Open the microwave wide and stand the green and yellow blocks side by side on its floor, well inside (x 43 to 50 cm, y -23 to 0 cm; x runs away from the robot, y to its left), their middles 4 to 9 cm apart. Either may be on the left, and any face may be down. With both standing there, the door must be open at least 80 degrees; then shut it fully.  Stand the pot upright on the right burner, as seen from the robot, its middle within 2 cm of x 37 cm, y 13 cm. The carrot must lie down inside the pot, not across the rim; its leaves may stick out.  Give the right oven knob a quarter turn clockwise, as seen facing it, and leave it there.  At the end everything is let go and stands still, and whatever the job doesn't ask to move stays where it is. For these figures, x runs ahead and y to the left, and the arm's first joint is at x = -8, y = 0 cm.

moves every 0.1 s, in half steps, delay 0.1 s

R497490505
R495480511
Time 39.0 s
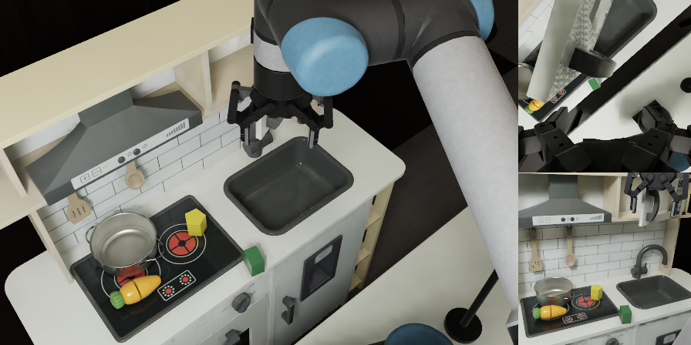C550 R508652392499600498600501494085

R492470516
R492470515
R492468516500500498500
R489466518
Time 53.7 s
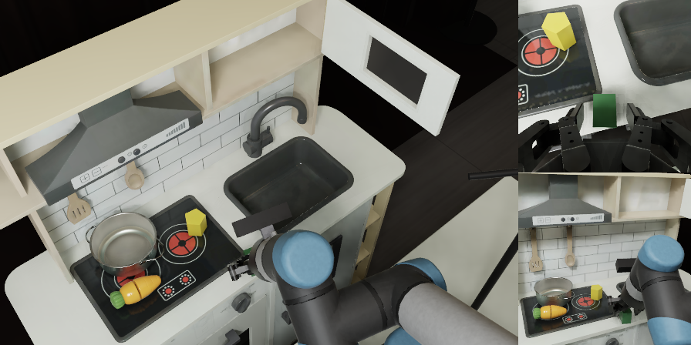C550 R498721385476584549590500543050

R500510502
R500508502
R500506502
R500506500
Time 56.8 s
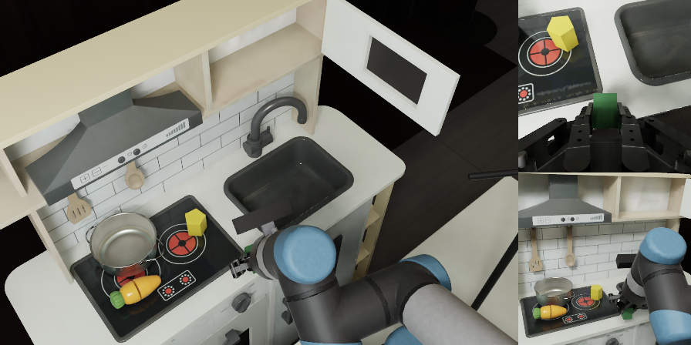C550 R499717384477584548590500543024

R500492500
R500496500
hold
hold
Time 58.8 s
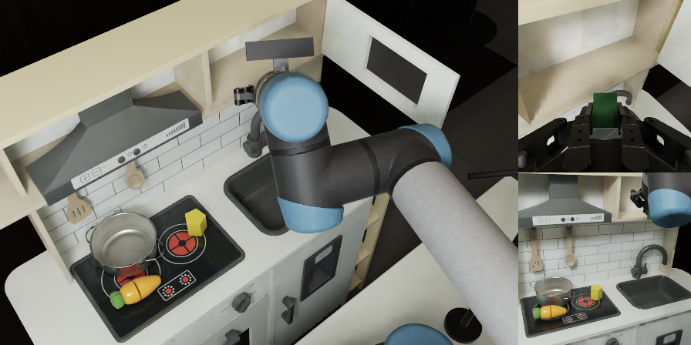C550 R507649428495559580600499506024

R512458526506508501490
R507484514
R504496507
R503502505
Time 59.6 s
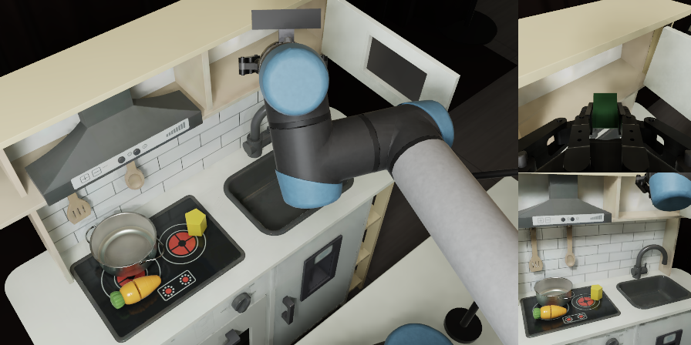C550 R509644431498557582600500503024

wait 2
R499502510500494500490
R500506523500490500490
R500508531500486500490
R500510539500482500490
R501512544500482500490
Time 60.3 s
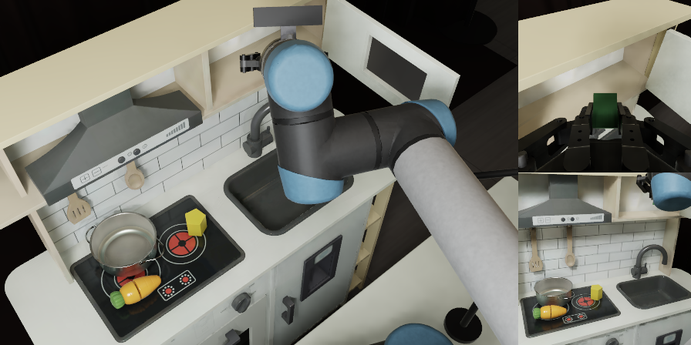C550 R509644434495557582600500507024

R501514546498480500490
R500514539498482500490
R500514539498482500490
R500514541500482500490
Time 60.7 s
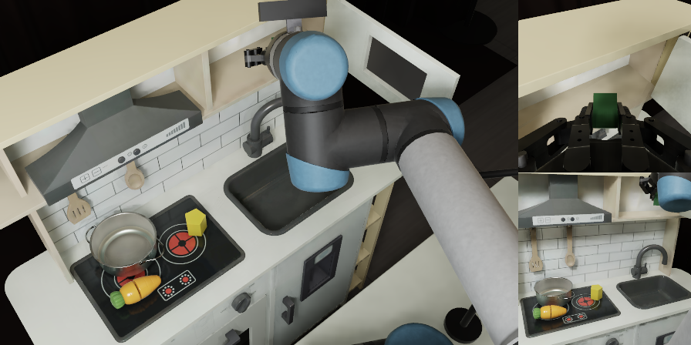C550 R509646439488558581599500514024

R501512544500482500490
R500510539500484500490
R498514539500488500490
R497516538500490500490
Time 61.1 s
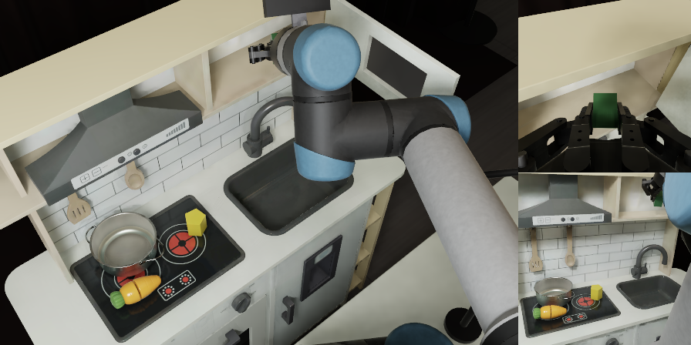C550 R509647444483558580598500521024

R494520540500492500490
R494518533
R494520533
R491522535
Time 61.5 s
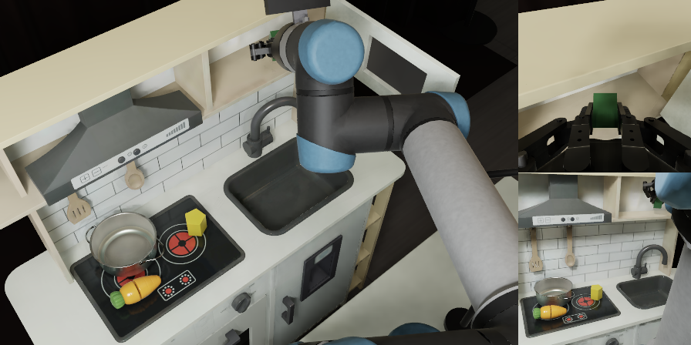C550 R509649449480558579597500524024

R491524537
R492522533
R490524532
R490524532
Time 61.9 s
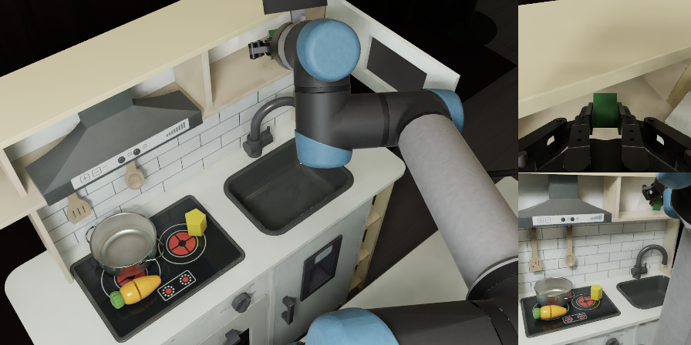C550 R508652453480558579597500524024

R490520524
R490518522
R491516518
R493512513500500500515
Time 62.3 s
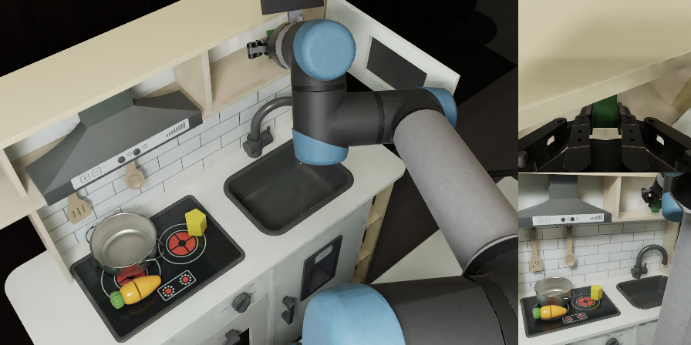C550 R507655456480558579597500524024

R494508507500500500515
R495504503500500500515
R496502501500500500515
R496500499500498500512
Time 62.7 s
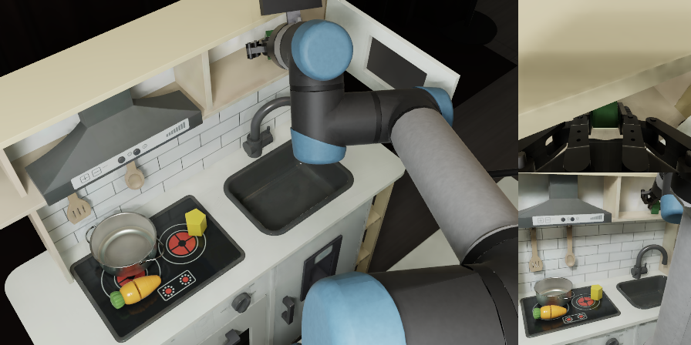C550 R507656457481558579597500524039

R496500499
R496500499
hold
hold
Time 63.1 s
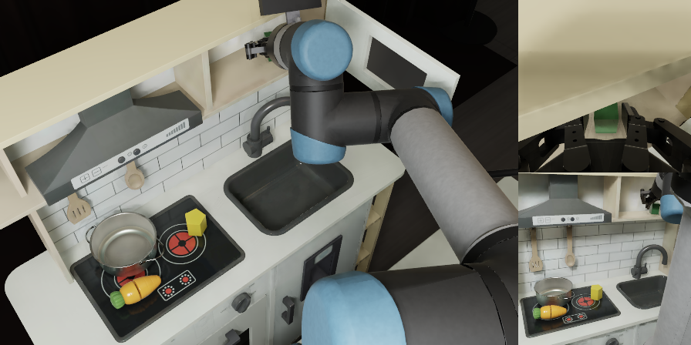C550 R507656457480558579597500524039

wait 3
R502494490
R505486481
R507480473
R508476467
R511474464
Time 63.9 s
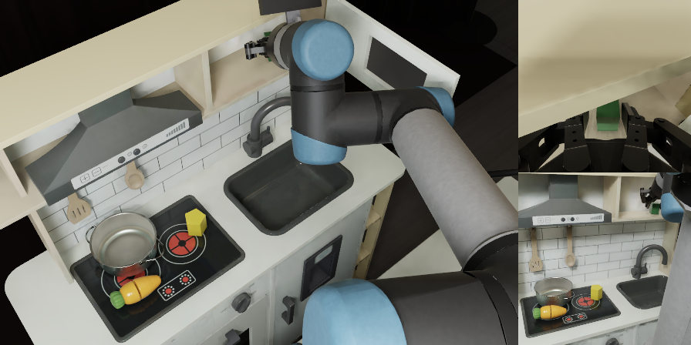C550 R507654455479558579597500525039

R512474462
R512478468
R513480466500502500500
R513478466500504500500
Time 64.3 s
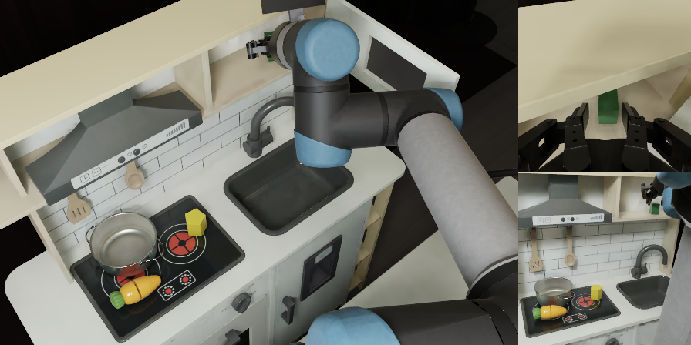C550 R507650451479557579597500525039

R514478462
R512482470
R510482468500514500512
R511482466500524500512
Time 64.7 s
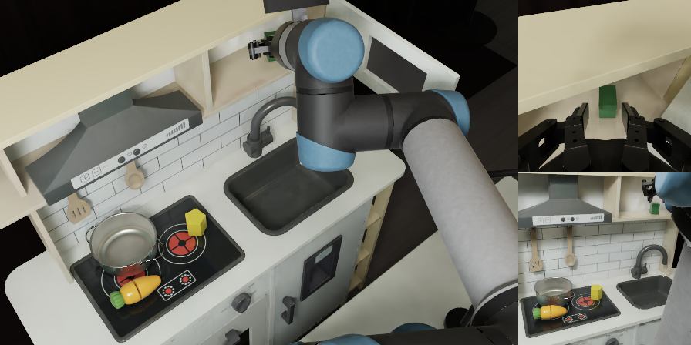C550 R508648448480557580597500524039

R510484469500526500512
R510480468500532500523
R509478465500538500514
R507480473500530500512
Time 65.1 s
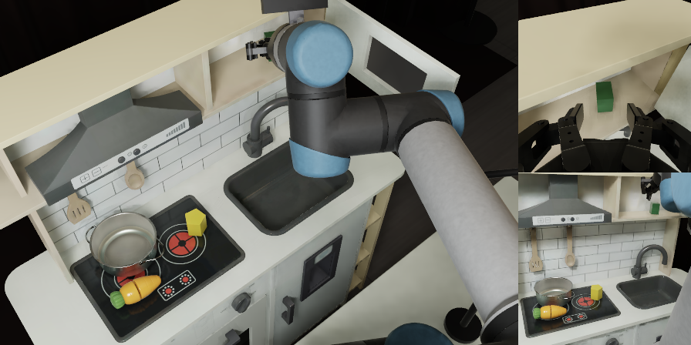C550 R509646444490558581599500513051

R505484479500522500512
R505490487500514500500
R504494493500508500500
R503498497
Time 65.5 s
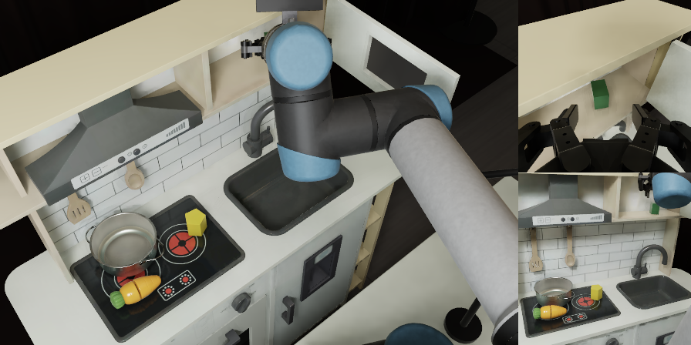C550 R510644442497558582600500504063

hold
hold
hold
hold
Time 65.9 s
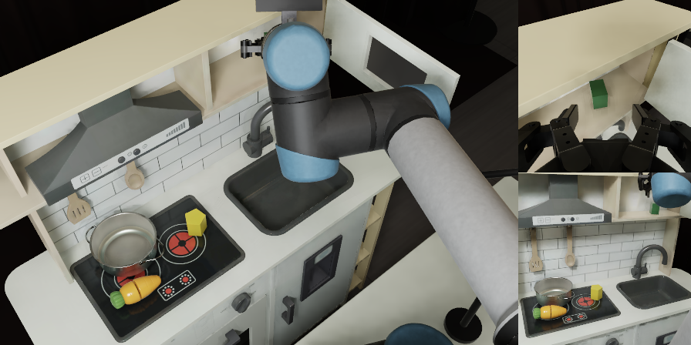C550 R510644441498558582600500502063

hold
R491512487500494500500
R469548451496482499500
R440598396492464498500
R412654335488446497500
R423638355488452497500
